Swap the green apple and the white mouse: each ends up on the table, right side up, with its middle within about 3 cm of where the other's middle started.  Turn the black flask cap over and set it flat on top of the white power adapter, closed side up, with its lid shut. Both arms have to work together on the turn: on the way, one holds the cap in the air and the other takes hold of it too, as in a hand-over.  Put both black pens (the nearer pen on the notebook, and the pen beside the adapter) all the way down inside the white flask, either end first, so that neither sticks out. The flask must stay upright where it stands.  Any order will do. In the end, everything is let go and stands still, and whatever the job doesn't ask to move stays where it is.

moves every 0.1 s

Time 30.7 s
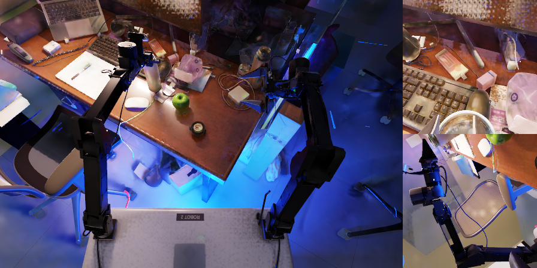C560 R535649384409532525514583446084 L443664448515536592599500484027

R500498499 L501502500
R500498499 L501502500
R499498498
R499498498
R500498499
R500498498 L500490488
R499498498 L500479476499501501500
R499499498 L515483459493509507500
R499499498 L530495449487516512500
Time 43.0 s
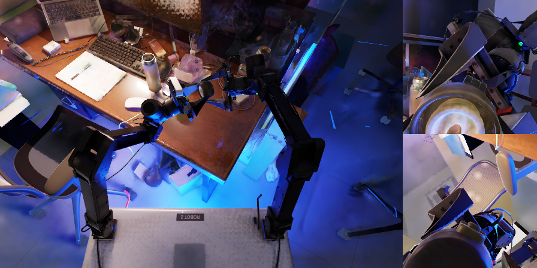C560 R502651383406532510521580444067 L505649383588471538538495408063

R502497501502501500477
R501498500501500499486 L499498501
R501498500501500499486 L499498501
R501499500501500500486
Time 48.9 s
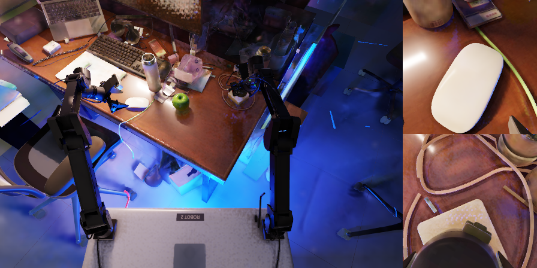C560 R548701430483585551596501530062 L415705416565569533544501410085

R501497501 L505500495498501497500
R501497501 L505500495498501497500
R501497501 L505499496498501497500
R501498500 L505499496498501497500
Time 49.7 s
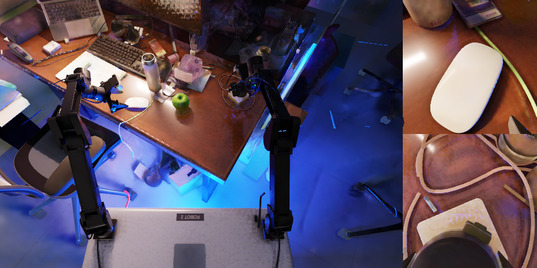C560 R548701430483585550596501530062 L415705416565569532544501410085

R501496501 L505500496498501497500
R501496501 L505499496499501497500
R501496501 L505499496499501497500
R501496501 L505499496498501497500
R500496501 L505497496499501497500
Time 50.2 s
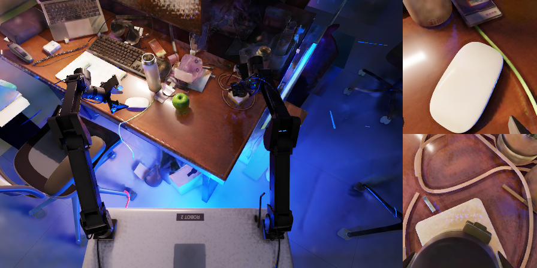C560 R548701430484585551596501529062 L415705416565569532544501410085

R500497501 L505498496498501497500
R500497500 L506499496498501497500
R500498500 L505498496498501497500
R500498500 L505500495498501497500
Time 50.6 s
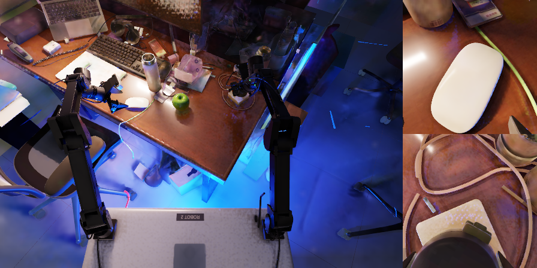C560 R548701430484585551596501529062 L415705416565569533544501410085

L505500495498501497500
R500498501 L505500495498501497500
R500498501 L505499496498501497500
L505499496498501497500
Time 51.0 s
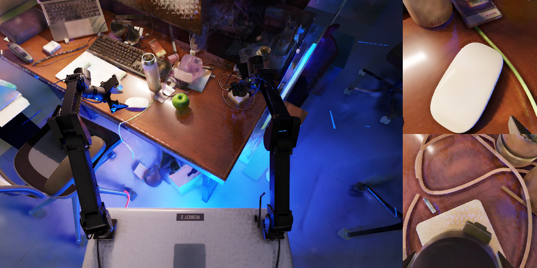C560 R548701430484584551596501529062 L415705416565569533544501410085

L505499496498501497500
L505501495498501497500
L505501495498501497500
L505501495498501497500
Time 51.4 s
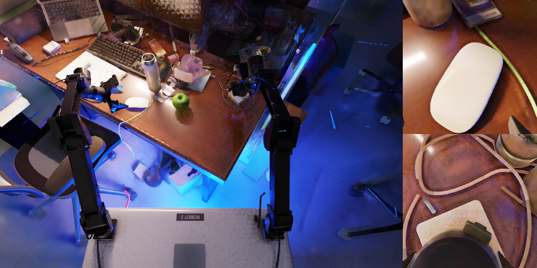C560 R548701430484584551596500529062 L415705416565569532544501410085

L505499496498501497500
L505499496498501497500
L515507500498502497500
L525517505498502497500
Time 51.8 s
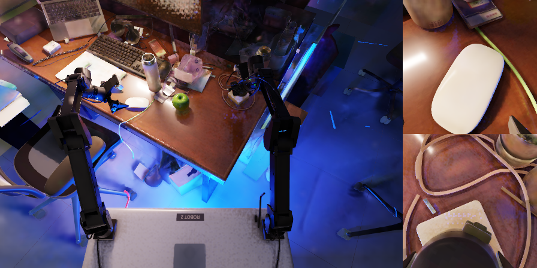C560 R548700430484584551596500529062 L416706417565569533544501410085

L529523507498502497500
L527525506498502497500
L521522505498501497500
L516521503498500498500
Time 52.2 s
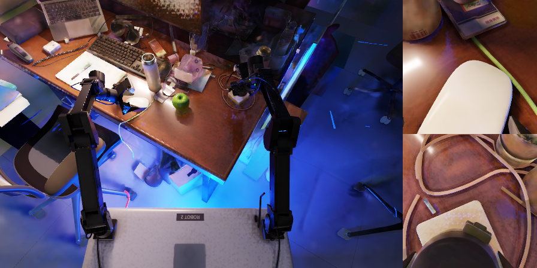C560 R548700430484584551596500529062 L425714421566569531542502409085

R499505505 L511513500498500498500
R497510510 L506506498498500498500
R497517509 L504503496497500497489
R498520504 L503503495497500497489
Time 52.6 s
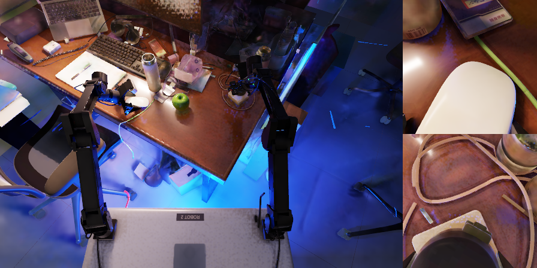C560 R547702433484584552596500530062 L426716422565569532542502409081

R499516503 L502502494497501497481
R499513503 L501502494498501497486
R500511501 L500502493497501497480
R500508500 L499502493497501497481
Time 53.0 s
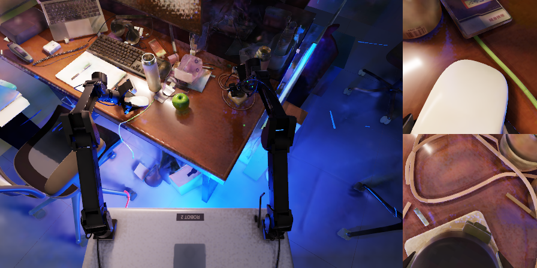C560 R547706434484584552595500530062 L426716421566569532542502409069

R499504501500500500524 L500503493497501498476
R500504500499500500524 L502503494497501497476
R500504499499500500518 L502502494497500497476
R500506499 L503502494497500497490
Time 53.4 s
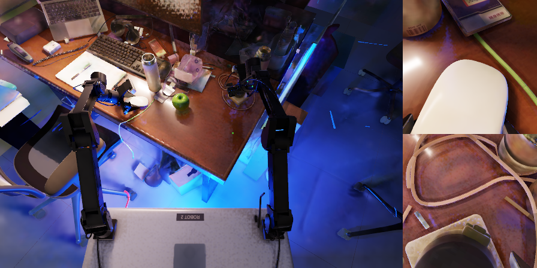C560 R547706434484583553595500530085 L425716421566569532542502409069

R500507498 L503503494497500498490
R500506498 L503503494497501498490
R500506498 L502503494497501498490
R503493490 L502487491497500498490
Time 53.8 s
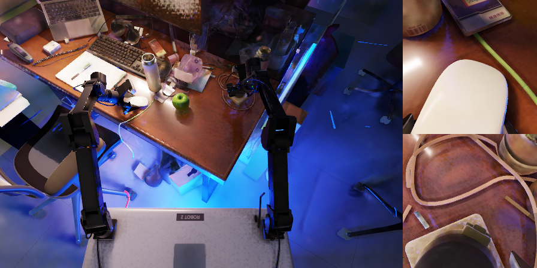C560 R547706434484584552595500530085 L425716421566568532542502409069

R505480482 L502471488497500498490
R507470480 L503461487497501497490
R507470482 L504457490499501496490
R504487488 L505474492499501496490
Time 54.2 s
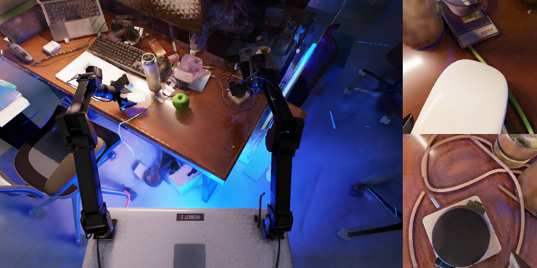C560 R549696428484584553595499530085 L424706419564570531543501410068

R502499494 L505487493499501496490
R501503497 L505494495499501496490
R501503498 L506494495499501496490
R500502498 L505493496499501496490
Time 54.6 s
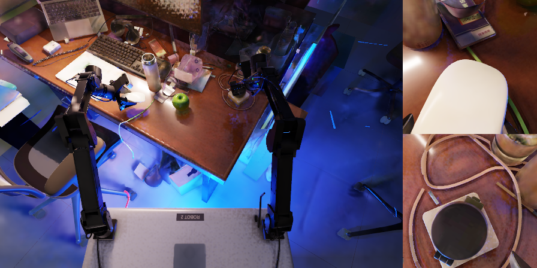C560 R549695427484584552596499530085 L424705418565570531543500410068

R500502498 L505492496499501496490
R501502498 L505492496500501496490
R500502498 L505494496499501496490
R500502499 L505493497499501496490
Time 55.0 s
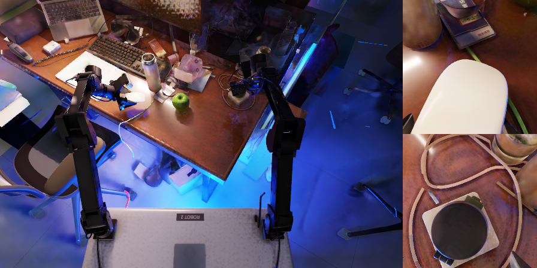C560 R549695427484584552596500530085 L424705418564570531543500410068

R500502499 L505493497499501496490
R500502499 L505495496499501496490
R501502499 L505497495499501496490
R500501499 L505497495499502496490
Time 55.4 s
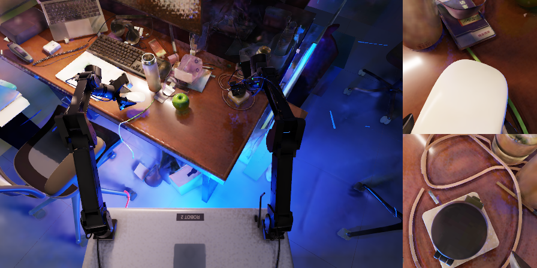C560 R549695427484584552596500530085 L424705418565570531543500410068

R500501499 L505495496499501496490
L505493497499501496490
R500502499 L505494497499501496490
R500502499 L505495496499501496490
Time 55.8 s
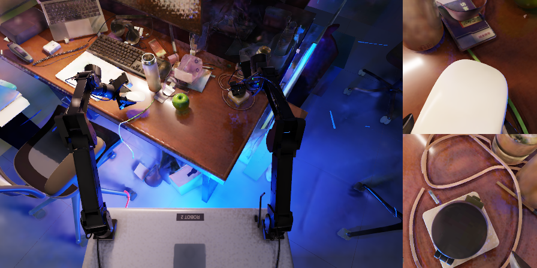C560 R549695427484584552596500530085 L424704418564570531543501410068

L505497496499501496490
L505497496499501496490
R500502499 L505495496499501496490
L505495496499501496490
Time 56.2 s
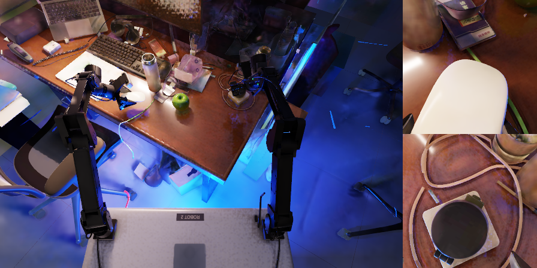C560 R549696427484584552596500530085 L424704418564570531543501410068

L505495496499501496490
L505495496499501496490
L505495496499501496490
L505495496499501496490
R505494486503502501500 L512495482498499498490
R509489473506504501500 L518496469497497501490
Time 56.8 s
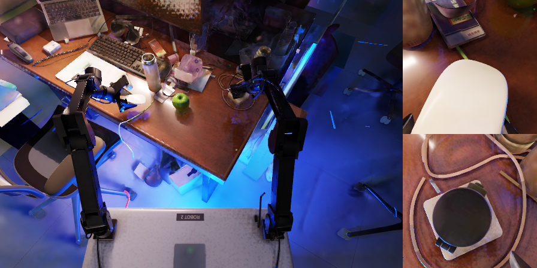C560 R550697422484585551596501529085 L426704413565570529544496410068

R514477461512506501500 L525494459497494506490
R518472456516508501500 L532495453497492509490
R521472451517510501500 L537498450497488510490
R522473450517510501500 L538499452498486510490
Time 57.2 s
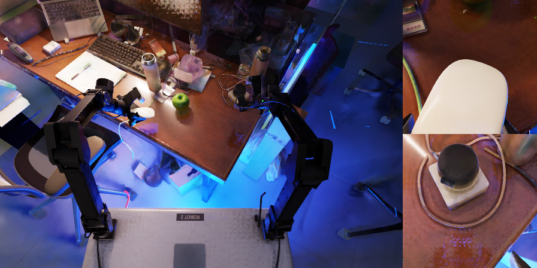C560 R556688401488575565598498521085 L440703392555578531552496415068

R522476448517510502500 L544501461499482509490
R523478447517510502500 L549502469501478508490
R523480446517510502500 L557504487503475505490
R523481445517510502500 L560505502506474503490
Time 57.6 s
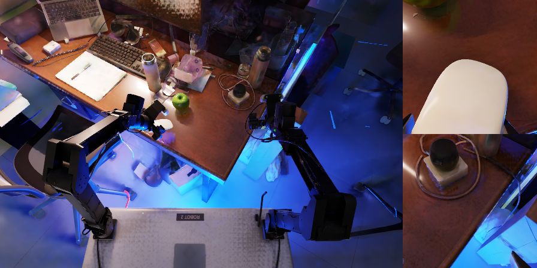C560 R565681378494560580600498509085 L461704380540582541570502429068

R521485448515509502500 L560505519508474499490
R520487450514509502500 L560506526508476497490
R516491461511507502500 L558506534508479495490
R512494471508505502500 L558503538509481494490
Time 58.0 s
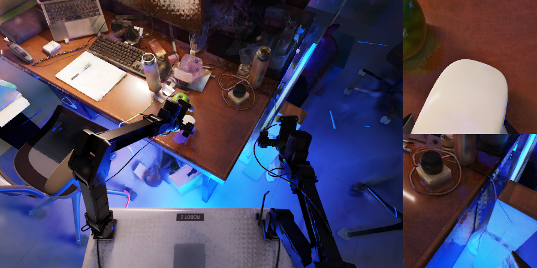C560 R571676360501545589600499500085 L486707388531577555585504447068

R506498486503502502500 L556503539509483493490
R502500496 L554503538509484493490
L541509531507487495490
L528516524506490496490
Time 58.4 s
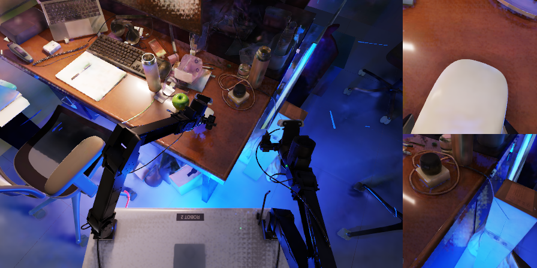C560 R572676358501544590600500499085 L506711399528571564592500460068

L511519515504493499490
L502517510504495500490
L500506507504496500490
L499502505503497500490
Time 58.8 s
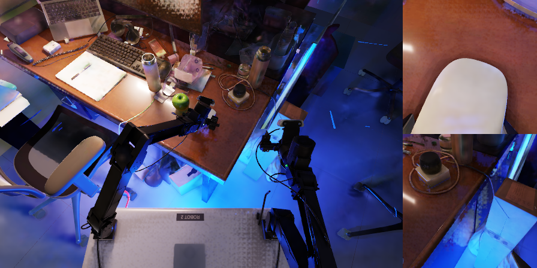C560 R572676358501544590600501499085 L508716401527569567593499463068

L498503503502497501519
L498503503502498501519
L498503503502498501515
L498503502502498502500
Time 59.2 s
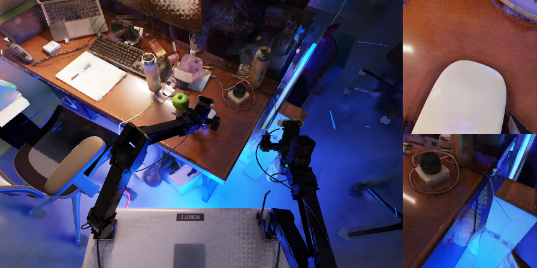C560 R572676358501544590600501499085 L508716401527569567593499463085

L498503502502498502500
L497504502501498502500
L497504502
L497504502
L497504502
L497504502
L498502502
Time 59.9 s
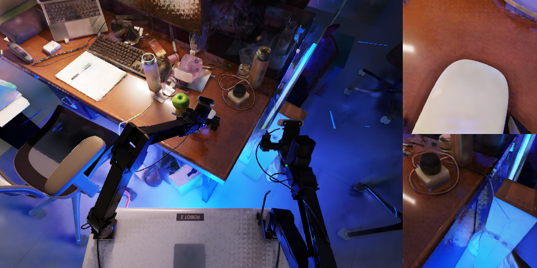C560 R572676358501544590600501498085 L508716402526569568593500464085

L499501501
hold
hold
hold
hold
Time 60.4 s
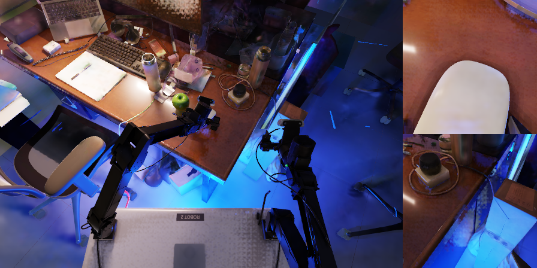C560 R572676358501544590600501498085 L507716402525569568594500465085

hold
hold
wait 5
L494490490
L488479480
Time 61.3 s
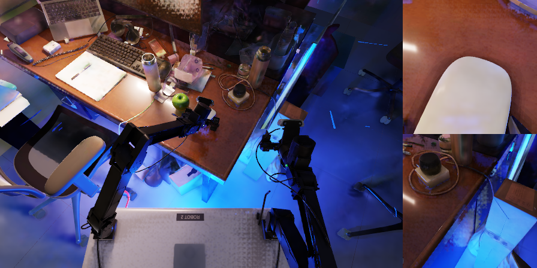C560 R572676358501544590600501498085 L507716401525569568594501465085

L474462479497501502500
L465447485495501503500
L454447497491502505500
L446455506487503507500
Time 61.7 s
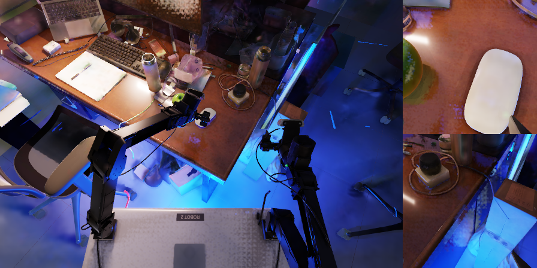C560 R572676358501544590600501498085 L492698396521575562593503465085

L448471518484505506500
L453483526484506505500
L467499524486506503500
L479508517488506502500
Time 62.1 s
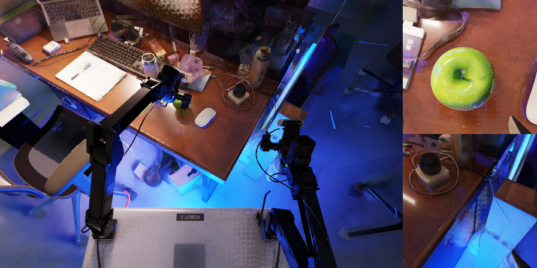C560 R572676358501544590600501498085 L475692407518585550593503463085

L494505506493505500500
L501499499497504499500
L503496497
L503496499
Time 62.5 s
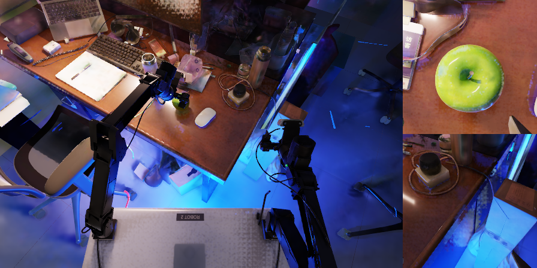C560 R572676358501544590600501498085 L473694409518588544591501459085

L502497499
L502496499
L502496499
L502496499
L503497499
L503496499
L502496500
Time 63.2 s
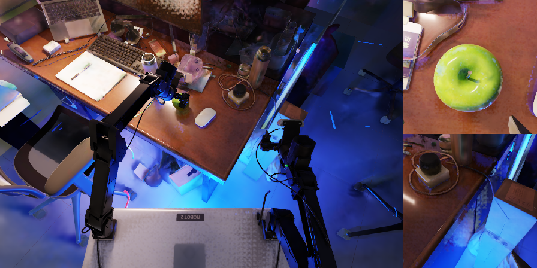C560 R572676358501544590600501498085 L474694408519588543591501459085

L501497500
L501498499
L501498499
L501498500
